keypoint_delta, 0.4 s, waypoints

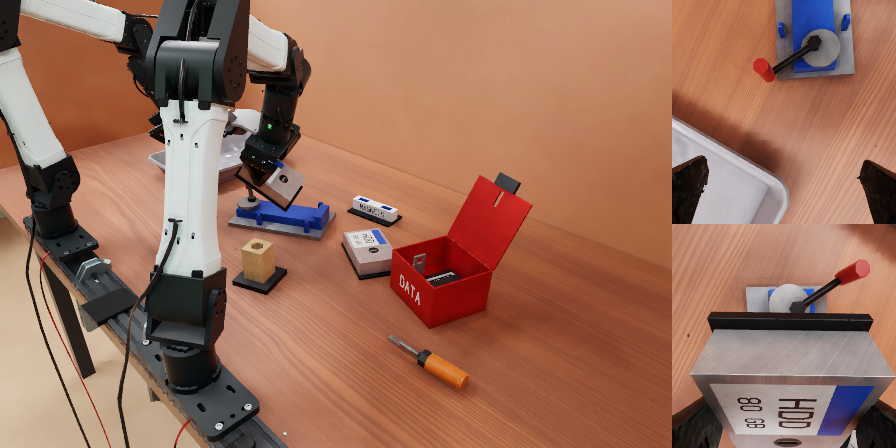R -134 383 886, -24 91 34, 36 -24 90, 74. L -296 366 1003, 50 87 -4, -34 15 -93, 90. Camera 521, 0 50 87, 100 0 0

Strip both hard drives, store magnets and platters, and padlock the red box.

R479517549588503483553535411 L503505512443529534406524552
